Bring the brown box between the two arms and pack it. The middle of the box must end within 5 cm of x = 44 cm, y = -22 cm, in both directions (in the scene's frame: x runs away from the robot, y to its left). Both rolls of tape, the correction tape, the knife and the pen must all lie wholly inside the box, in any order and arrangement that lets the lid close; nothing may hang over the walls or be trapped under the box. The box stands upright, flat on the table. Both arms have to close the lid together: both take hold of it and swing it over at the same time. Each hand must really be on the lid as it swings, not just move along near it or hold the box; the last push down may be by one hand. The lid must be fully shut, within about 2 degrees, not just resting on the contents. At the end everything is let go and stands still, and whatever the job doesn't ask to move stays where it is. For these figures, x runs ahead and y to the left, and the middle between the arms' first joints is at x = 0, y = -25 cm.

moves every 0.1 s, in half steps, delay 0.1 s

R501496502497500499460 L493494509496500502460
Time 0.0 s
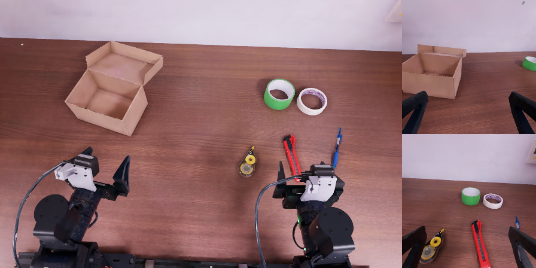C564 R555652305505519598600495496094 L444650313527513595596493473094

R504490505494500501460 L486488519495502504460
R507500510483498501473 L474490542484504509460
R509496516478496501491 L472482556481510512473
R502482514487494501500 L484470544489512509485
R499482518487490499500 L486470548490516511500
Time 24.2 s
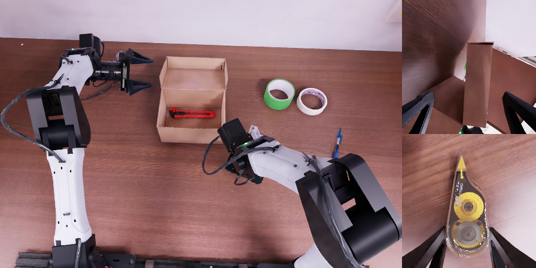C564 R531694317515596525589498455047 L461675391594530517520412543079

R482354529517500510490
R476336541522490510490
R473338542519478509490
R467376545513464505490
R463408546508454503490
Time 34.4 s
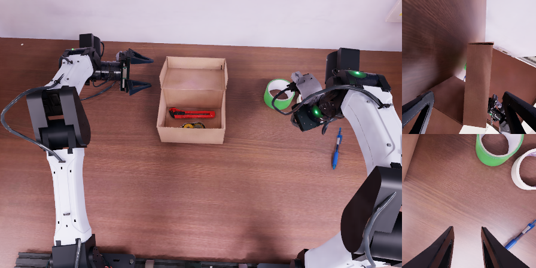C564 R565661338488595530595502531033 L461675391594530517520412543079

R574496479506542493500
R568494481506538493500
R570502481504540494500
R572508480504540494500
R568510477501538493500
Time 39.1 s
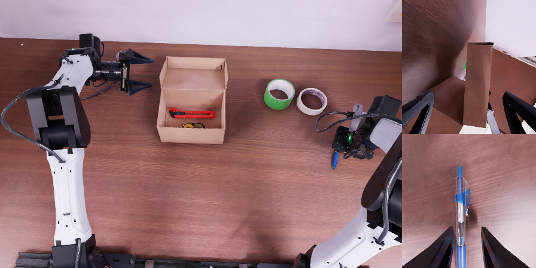C564 R603692332511595529593501464033 L461675391594530517520412543079

R486518497
R486518497
R486518497
R490514498
R495508498
R497504499498500501467
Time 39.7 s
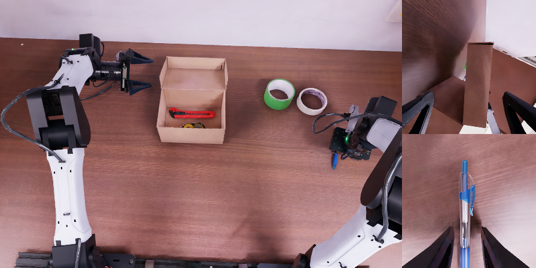C564 R602694332510596528594501465033 L461675391594530517520412543079

R498502501500500500467
R500500500500500500490
R500502500500500500491
R506462513507500497491
R513422525515500494491
R497386528514494492491
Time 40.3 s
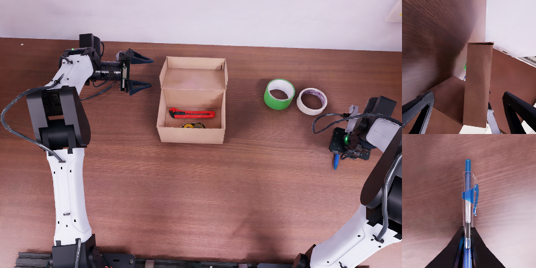C564 R601694331509596526594501465009 L461675391594530517520412543079

R482356534518486490491
R464358548521474489491
R449382548521466489491
R451414539516466491491
R444426533514464492491
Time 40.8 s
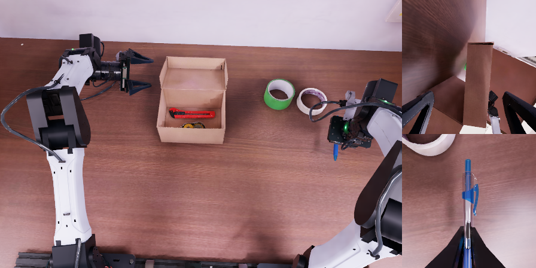C564 R593679335508595529597499476009 L461675391594530517520412543079

R439422535517460493491
R443420535518464492491
R438416538519462494491
R433416538517460495491
R441420534518464497491
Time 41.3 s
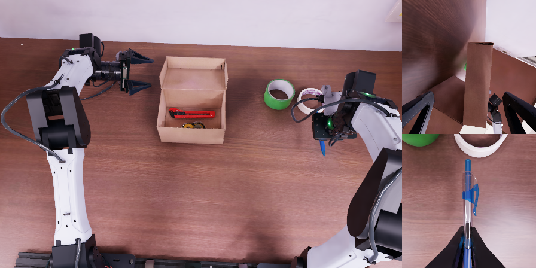C564 R579674337503595530600497500009 L461675391594530517520412543079

R437418536518462497491
R430416535518460497491
R437420536519462498491
R432432534517460499491
R427442532513458501491
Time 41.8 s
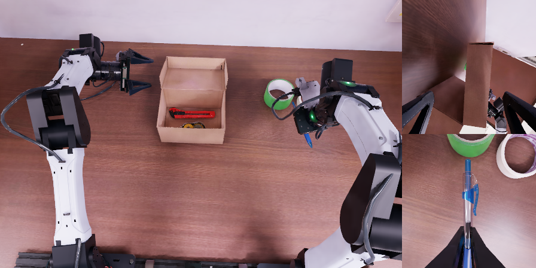C564 R566669341497595531597496523009 L461675391594530517520412543079

R435450530512464502491
R431450532510462502491
R427456532507458501491
R436462528507464501491
R429462528509460500491
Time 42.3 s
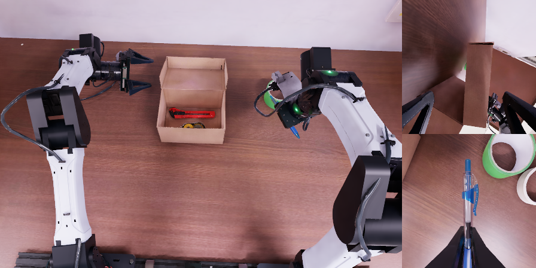C564 R552664345491595530589494545009 L461675391594530517520412543079

R425460528509460500491
R433462527510464502491
R429464527508462503491
R424464526508458503491
R433466527508462503491
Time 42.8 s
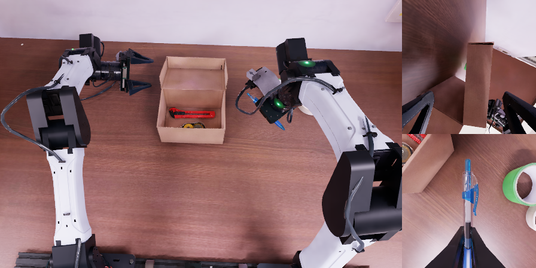C564 R539662348486595528577493564009 L461675391594530517520412543079

R427468523508460503491
R423468524508458503491
R432468523508464503491
R425470524508460503491
R422472525508458503491
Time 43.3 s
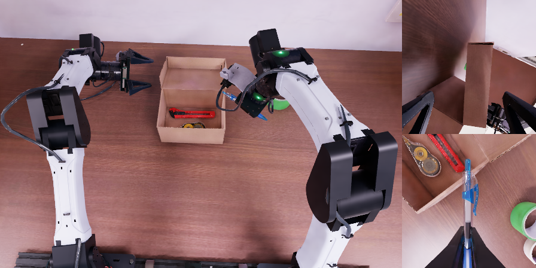C564 R527661351481595525562492578009 L461675391594530517520412543080

R433472522509464505491
R427476518506460504491
R422474521506458504491
R432474523507462506491
R425478519507460506491
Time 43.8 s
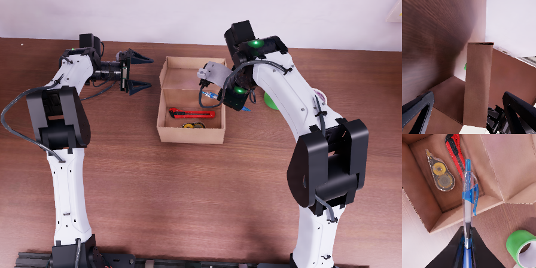C564 R511660355477595520540490591009 L461675391594530517520412543080

R425478519506458504491
R432478519507464506491
R435484515507466506491
R445486513505470507491
R450486515505472507491
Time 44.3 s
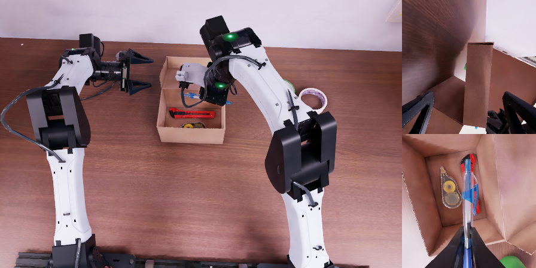C564 R501661357475595516522490597009 L461675391594530517520412543080

R455488511505474507491
R464486507505478507491
R473488503503484507491
R481490502502488506491
R485494500501490506491
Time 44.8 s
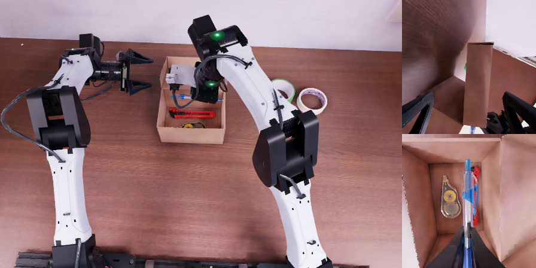C564 R495663359474596513511489599009 L461675391594530517520412543080

R484498498501490506491
R484500498501490506491
R484498498501490506491
R486498497501492506491
R488498497499492507491
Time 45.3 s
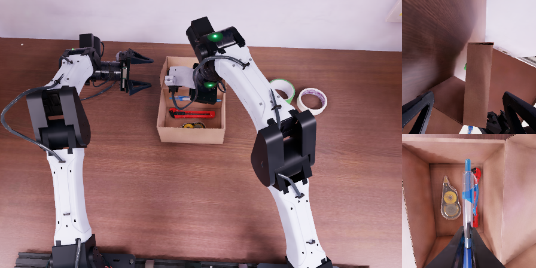C564 R494664359474596513508489599009 L461675391594530517520412543080

R489496496498494505491
R489496496498494505491
R490496498498494505491
R491492500501496506491
R494488501502498506491
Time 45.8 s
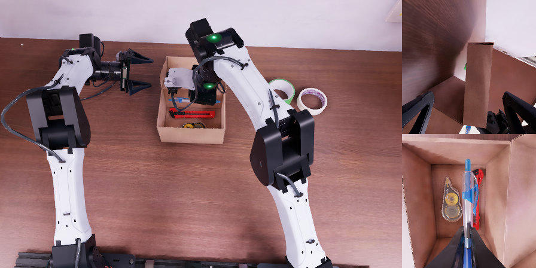C564 R493665358472596510506491599009 L461675391594530517520412543080

R496486502
R499488503
R499488503
R500488504
R501488502
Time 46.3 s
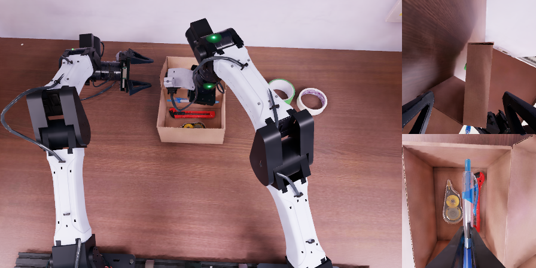C564 R493665358471595510506491599009 L461675391594530517520412543080

R501488502
R503494497
R505500491
R506514489502500499491
R506520489504500500491
R504542489502500499491
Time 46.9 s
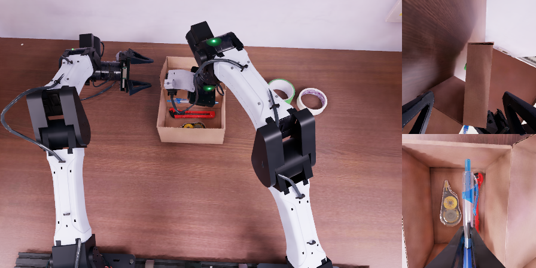C564 R492667359470594513506489599009 L461675391594530517520412543080

R507560486497500497491
R506576484492500497491
R506564484492500497491
R504574485491500495491
R505590487489500496491
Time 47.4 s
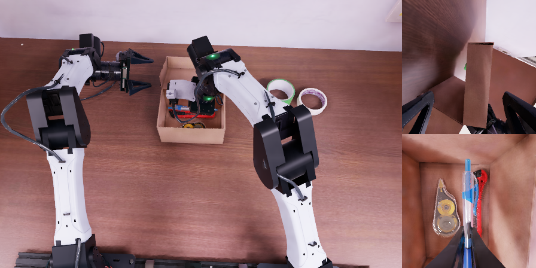C564 R492678359469594515506486599009 L461675391594530517520412543080

R506598484487500495491
R506592484486500493491
R505576487489500494491
R503556488491500495491
R506546484491500495491
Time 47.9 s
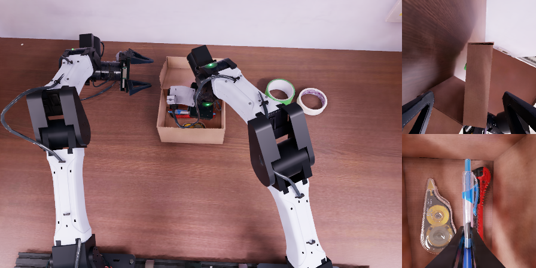C564 R491685361468594516506486599009 L461675391594530517520412543080

R507546482489500494491
R508546479489500494491
R507544482489500494491
R506544480489500494491
R505538482489500496514
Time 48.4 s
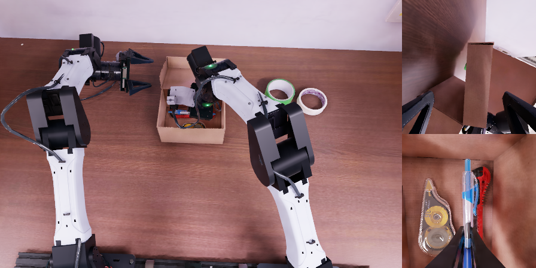C564 R491687360469594514506487599009 L461675391594530517520412543080

R505528487492500497510
R499472503503502501507
R495422513511502504500
R493374514513502505500
R490326517518500507500
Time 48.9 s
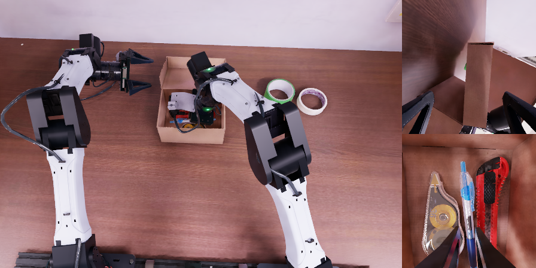C564 R493689356472596507505494600019 L461675391594530517520412543080

R487336530524500511500
R497320528527504512500
R510314513522506510500
R510348513521506508500
R533374521523514512500
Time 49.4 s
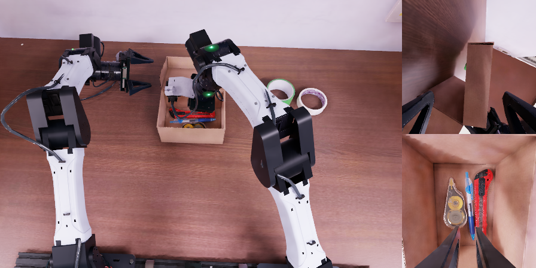C564 R492667357471595510505491599019 L461675391594530517520412543080

R565404513515524509500
R587420506508530508500
R603432512506536508500
R604438514508536509500
R599440512509536511500
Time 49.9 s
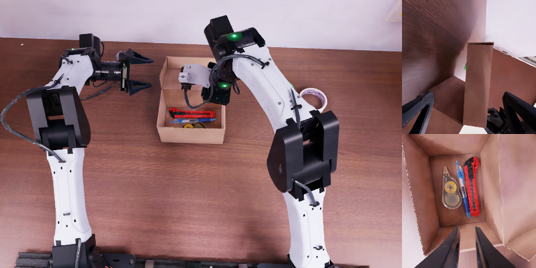C564 R506661357471594516520490597019 L461675391594530517520412543080

R569444507510526509500
R567448508510526509512
R576454509510528509512
R588458508508532509507
R574454509510526509500
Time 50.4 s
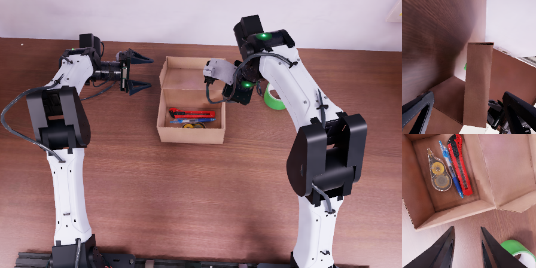C564 R518660358472594519534491594031 L461675391594530517520412543080

R572458510510526509500
R576462509510528509500
R586466507510532509500
R571462508511526506500
R571462508511526506500
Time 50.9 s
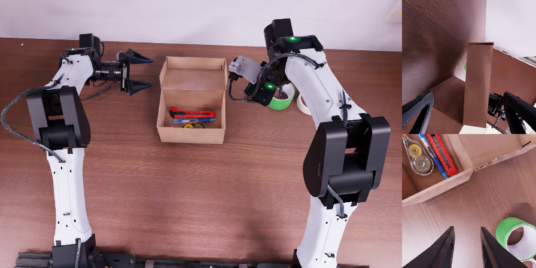C564 R535663360473593523552493585031 L461675391594530517520412543080

R576466509511528506500
R586472507510532509500
R572466506509526507500
R570472507509526505500
R571478508509526505500
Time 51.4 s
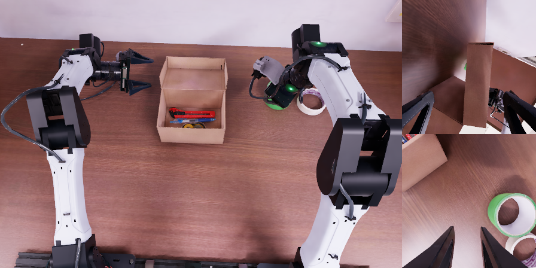C564 R548666361475593527564495577031 L461675391594530517520412543080

R580490509507528506500
R573486508507526506500
R575494507505526507500
R577506506501528506500
R586516507499530507500
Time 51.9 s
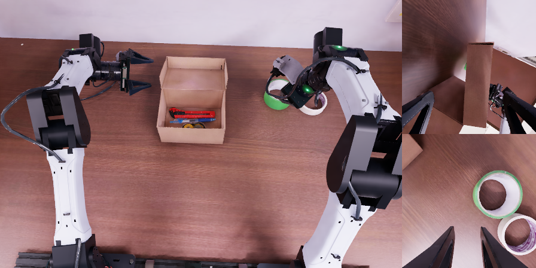C564 R560667361477592531573495568031 L461675391594530517520412543080

R572518506499526507500
R567516508501524506500
R559508511502522506500
R559508511502522506500
R558506512502520504500
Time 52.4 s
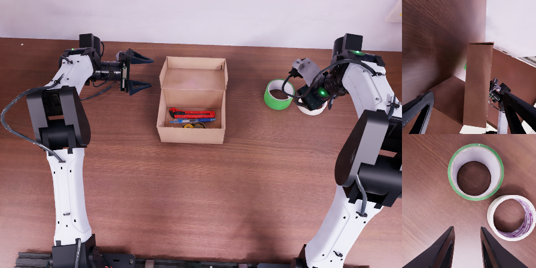C564 R572672362479592532582499557031 L461675391594530517520412543080

R552498515503518503500
R545490518507516501500
R541484519509514500500
R538482516509512500500
R537486515507512501500
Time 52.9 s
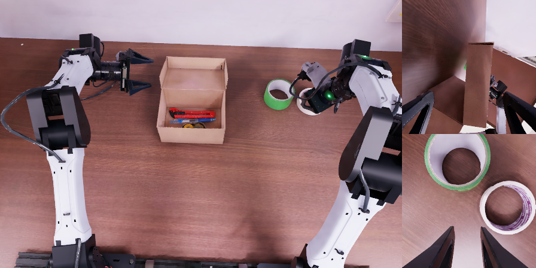C564 R577676361480593531586502550031 L461675391594530517520412543080

R536488513505512502500
R536490513505512502500
R532486514506510499500
R529480516508508499500
R525476518508508499500
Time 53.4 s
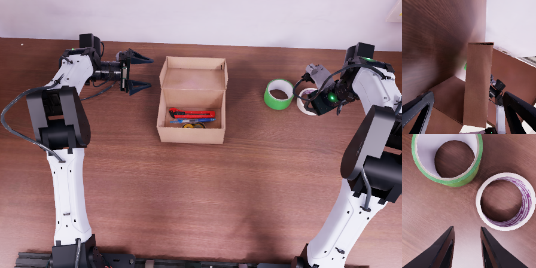C564 R580679361480593530588504547031 L461675391594530517520412543080

R524476516508508499500
R525476518508506499500
R524476516508506499500
R519480514506506499500
R509490507
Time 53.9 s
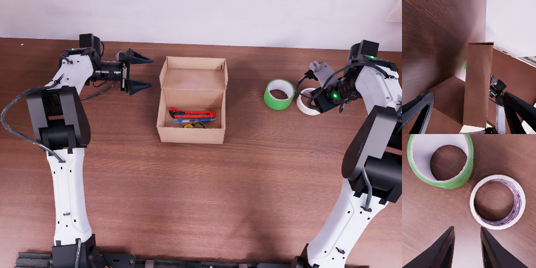C564 R582677362481593533589502546031 L461675391594530517520412543080

R502494506
hold
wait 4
R499508503
R496516506
R491540515
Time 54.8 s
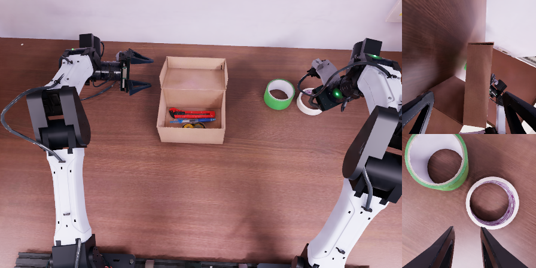C564 R583676364481592535590501544031 L461675391594530517520412543080

R485562522
R479578522
R473586518494498502500
R469566514494498501500
R469548505494496501500
